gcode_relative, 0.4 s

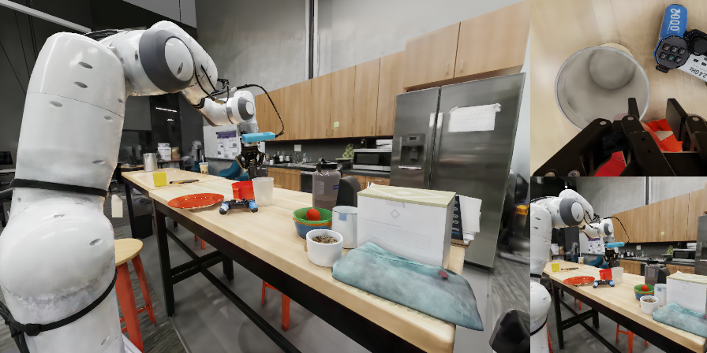R 645 81 148, 7 -3 -100, -86 50 -8, 33. Camera -87 -420 269, 85 51 -15, 51 -86 -4

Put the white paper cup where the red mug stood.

G91 G1 X0.5 Y-3.8 Z-22.4 A0.0 B0.0 C0.0 S32.3
